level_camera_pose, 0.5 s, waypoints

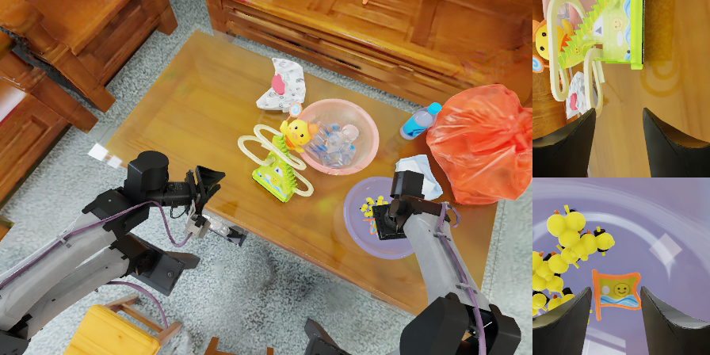R 340 748 104, 35 94 2, 7 -1 -100, 46. L -125 621 197, 85 50 16, -39 81 -44, 44. Camera 986, 0 95 32, 100 0 0
R585687276535594502507499400046 L469655299585550516461581456044

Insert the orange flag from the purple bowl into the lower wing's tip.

R585687276535594501506499400040 L469655299585550515461581456043
